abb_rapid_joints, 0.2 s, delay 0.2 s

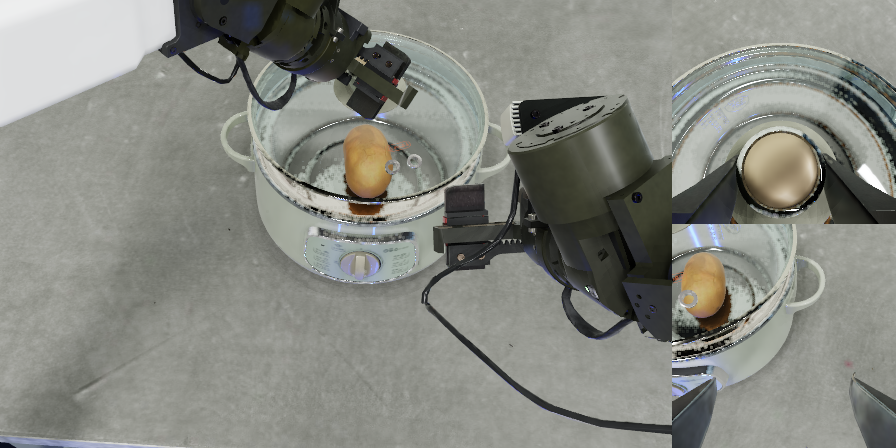R joints 44 62 55 -42 24 25, 266 -151 208, 69 12 -72, 17 -99 0, 74. L joints -39 108 98 -38 0 2, 406 -22 213, 50 -42 -75, -64 -76 0, 45. Camera -37 -32 625, 55 5 -83, 9 -100 0
T_ROB_R: MoveAbsJ [44.1,62.3,55.1,-42.4,23.8,24.5], vmax, fine, tool0;
T_ROB_R: g_MoveTo 74.0;
T_ROB_L: MoveAbsJ [-38.9,107.8,98.4,-38.0,-0.5,2.1], vmax, fine, tool0;
T_ROB_L: g_MoveTo 44.9;

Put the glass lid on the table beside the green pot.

T_ROB_R: g_MoveTo 74.6;
T_ROB_L: MoveAbsJ [-38.7,107.3,98.9,-37.0,-0.2,2.1], vmax, fine, tool0;
T_ROB_L: g_MoveTo 0.0;
